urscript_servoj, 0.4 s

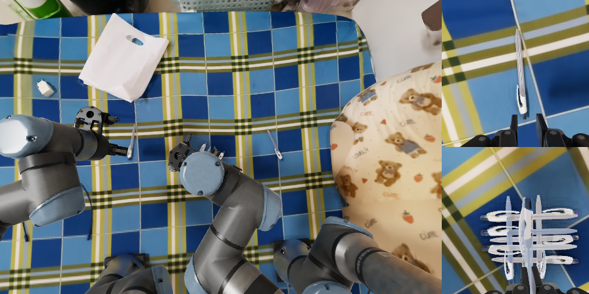R joints -34 -94 -124 -52 90 -3, 359 -17 100, 0 0 -100, 85 -53 0, 7. L joints -76 -92 -126 -52 90 28, 443 279 100, 0 0 -100, -24 -97 0, 23. Camera 370 -43 718, 10 -4 -99, -7 -100 3
servoj([-0.6009, -1.6463, -2.1617, -0.9044, 1.5684, -0.0500]) # right
rq_move(234) # right
servoj([-1.3222, -1.6098, -2.2044, -0.9034, 1.5683, 0.4806]) # left
rq_move(189) # left

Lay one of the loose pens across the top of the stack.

servoj([-0.5992, -1.7251, -2.1673, -0.8208, 1.5685, -0.0499]) # right
rq_move(254) # right
servoj([-1.3480, -1.7615, -2.1673, -0.7969, 1.5697, 0.4131]) # left
rq_move(190) # left
